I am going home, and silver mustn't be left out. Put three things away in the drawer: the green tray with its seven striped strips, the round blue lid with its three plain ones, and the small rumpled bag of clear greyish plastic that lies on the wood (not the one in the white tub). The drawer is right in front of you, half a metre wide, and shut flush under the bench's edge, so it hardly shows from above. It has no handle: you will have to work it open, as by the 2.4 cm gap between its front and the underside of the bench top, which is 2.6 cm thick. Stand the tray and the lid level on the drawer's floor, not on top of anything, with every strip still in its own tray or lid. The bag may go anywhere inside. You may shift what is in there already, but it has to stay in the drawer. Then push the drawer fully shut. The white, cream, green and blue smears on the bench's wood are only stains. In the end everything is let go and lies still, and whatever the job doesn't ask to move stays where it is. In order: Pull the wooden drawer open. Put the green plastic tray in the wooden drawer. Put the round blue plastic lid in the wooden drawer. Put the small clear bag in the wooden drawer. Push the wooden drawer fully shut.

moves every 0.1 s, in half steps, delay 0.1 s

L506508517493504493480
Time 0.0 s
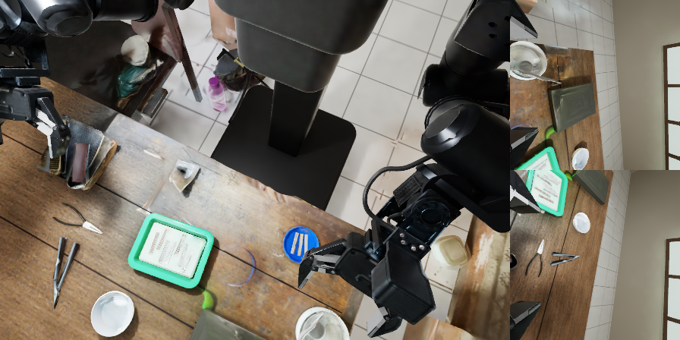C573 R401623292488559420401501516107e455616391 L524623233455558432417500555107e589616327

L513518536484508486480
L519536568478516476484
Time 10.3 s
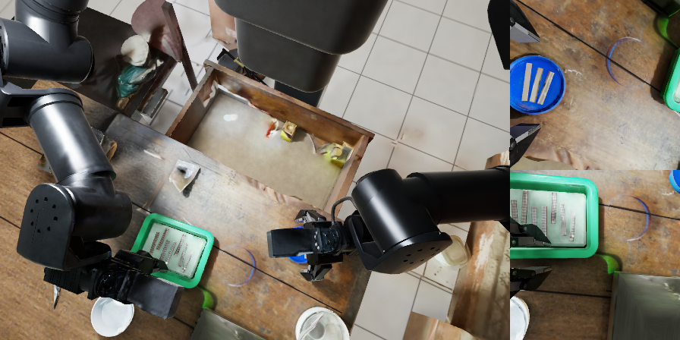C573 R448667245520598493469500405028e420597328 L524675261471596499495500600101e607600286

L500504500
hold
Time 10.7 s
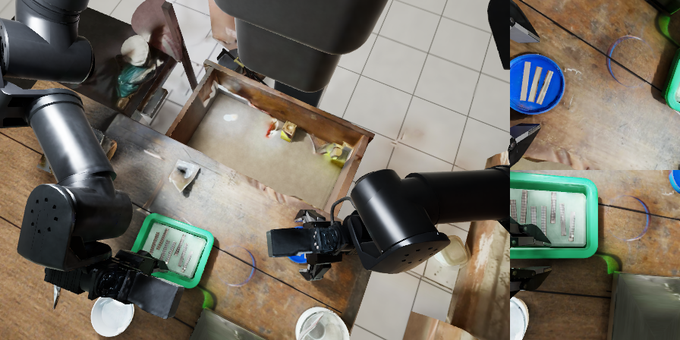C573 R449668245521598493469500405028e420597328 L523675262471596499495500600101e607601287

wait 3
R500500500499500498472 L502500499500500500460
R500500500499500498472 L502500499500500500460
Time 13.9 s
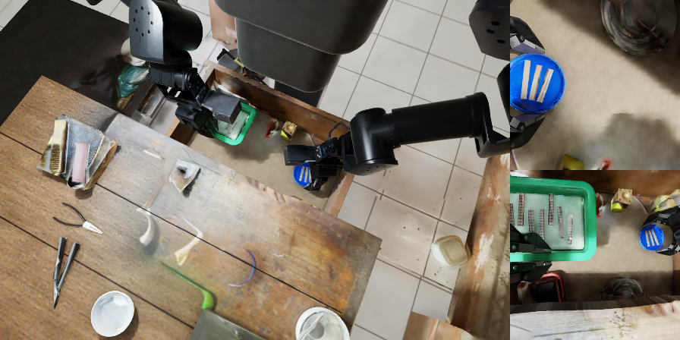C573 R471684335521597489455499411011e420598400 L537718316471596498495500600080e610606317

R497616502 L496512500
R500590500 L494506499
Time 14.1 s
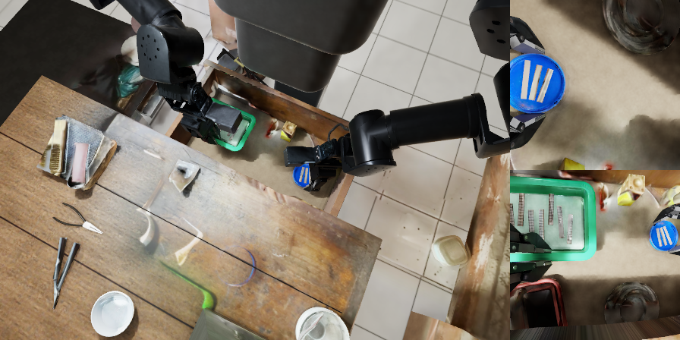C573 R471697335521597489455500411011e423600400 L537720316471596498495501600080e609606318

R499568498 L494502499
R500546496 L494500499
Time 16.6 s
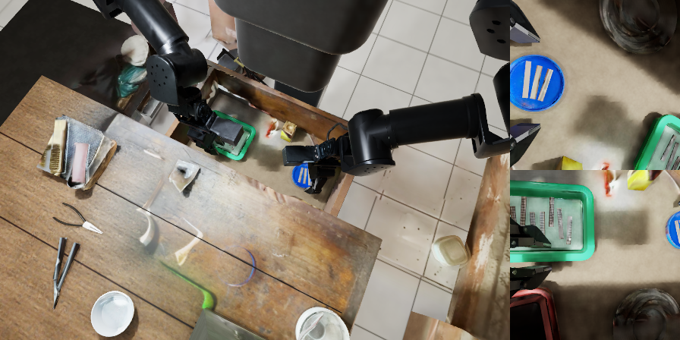C573 R471709335521597489454500411026e428604398 L536717316471596498495500600101e610606317

R501394521491518494500 L502396496
R509388549486532490500 L498378497
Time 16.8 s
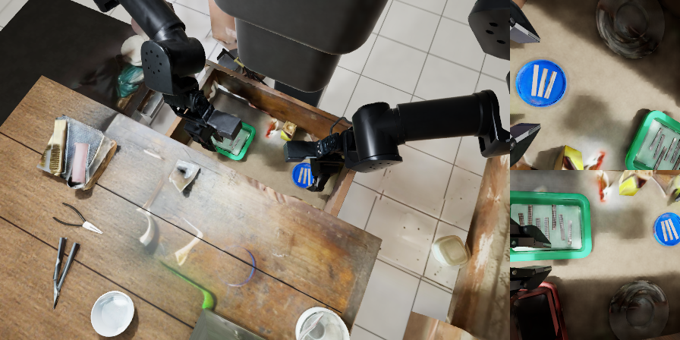C573 R471699335521597486450498413026e426601402 L536708316471596498495500600101e614603317

R518392571482544486500 L498370497
R529424611484548482500 L494366494
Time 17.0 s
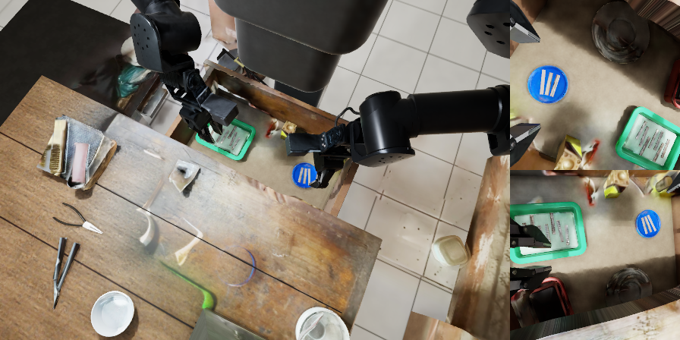C573 R471688337522594475439493421026e424593410 L536696316472596498495500600101e617599316

R540452633486548481500 L492366491
R545484656488548481500 L471376473
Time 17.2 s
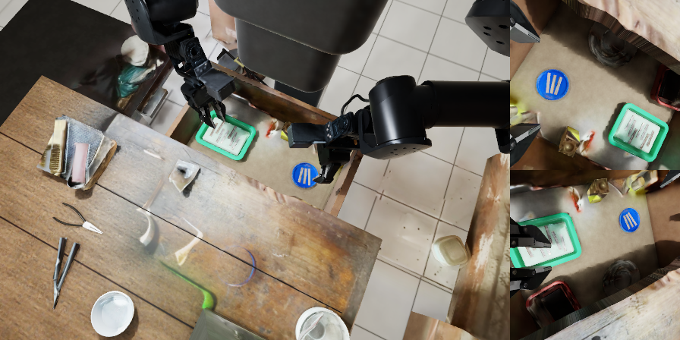C573 R474680345523590462425491434026e426581421 L536682315472596498495500600101e620597316

R549504665489544483500 L453384459499496503500
R549514665490544485500e562434551 L439432448497496511500
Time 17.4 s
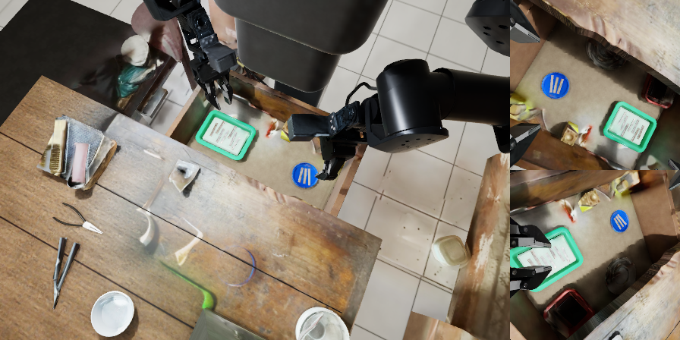C573 R478679357521585451415492448026e429570429 L534671313472596500495499600101e619598315

R534510608498526489500e547466530 L439468444497494502500
R533510602496526490500 L426484431498492497500e403546353
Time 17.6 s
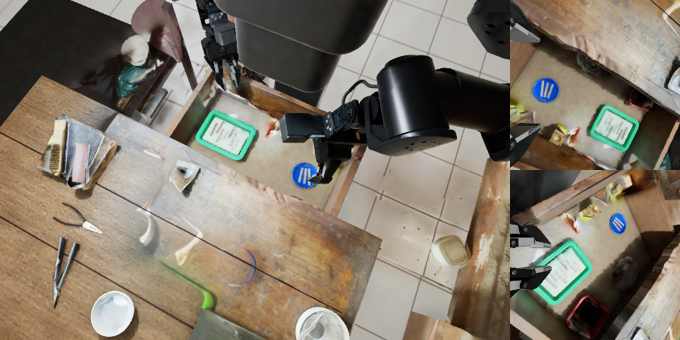C573 R483680371518582446408495461026e434565433 L528665310468595499494499600101e615601312

R536512600484536489500 L392482414499480494500e361562356
R549528639489540486500 L350478400499468494500e324574372
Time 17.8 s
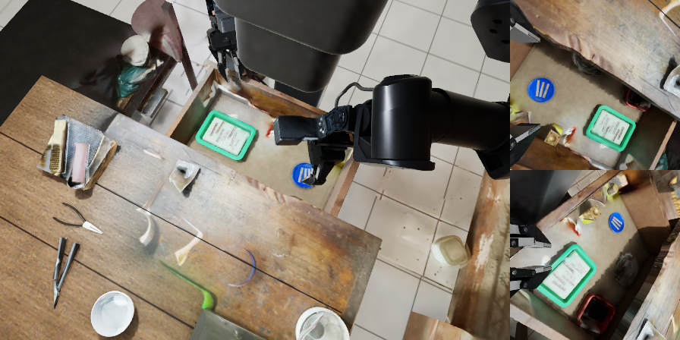C573 R485680378515578439404496471026e439564435 L525666309469595499493499600101e611604307

R531556584495524492500 L314470406500450493500e299574392
R511580529498508497500 L288466418503436493500e283568413
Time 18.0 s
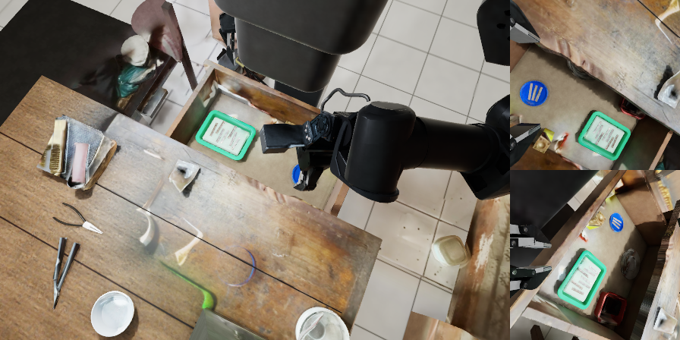C573 R489683391511575435401500484026e447568436 L517666305470595497487499599101e603609301

R494566487 L280468442505424490500e287540400
R494548487 L288478467507418484500e295500371
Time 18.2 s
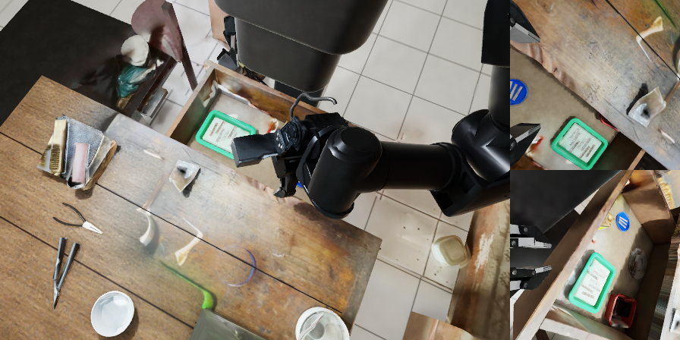C573 R490690393510574434401501486026e452574435 L502664301469595493470498595101e589613295

R500524493 L325492496504428481500e312458361
R501508497 L354502508501432483500e318428371
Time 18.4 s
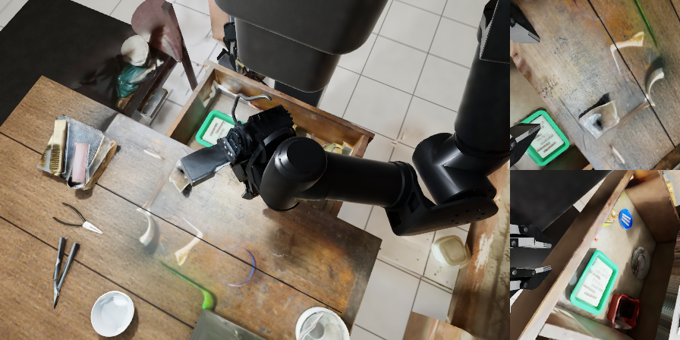C573 R489694392509574434401500486026e454577433 L483662299475596490447495585101e573614285

L372504509498438485500e323424405
L382506508496442486500e331428445
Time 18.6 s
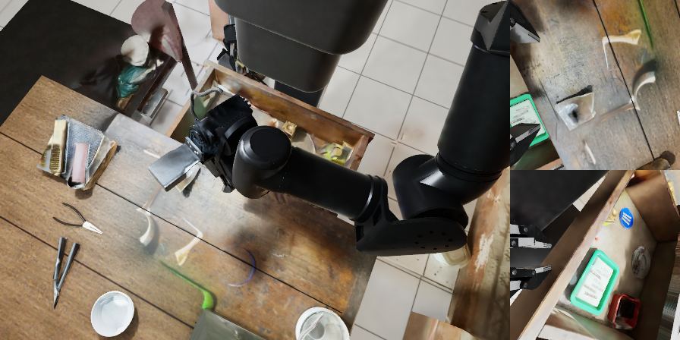C573 R489695391509574433401500486026e454578433 L471662301481598489432495573101e559609276

L411506501494458490500e371446479
L441502499495476496500
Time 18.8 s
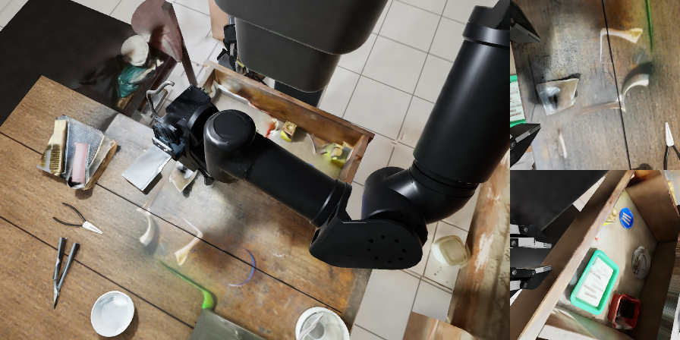C573 R489695391509574433401500486026e454578433 L460662303487598486419498558101e544604272

L478504499498488497500
L494502501e487492499
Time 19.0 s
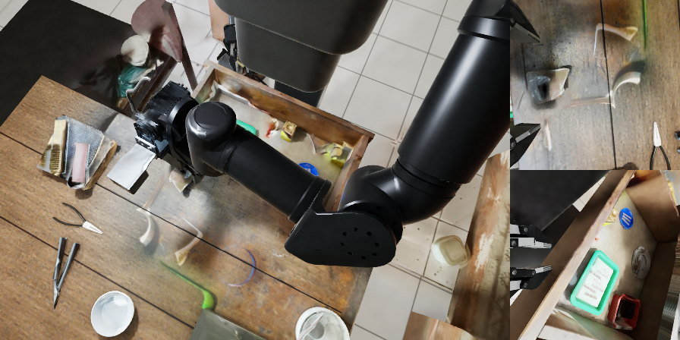C573 R489694391509574433401500486026e454578433 L455662303489598484415500552101e538601272

hold
hold
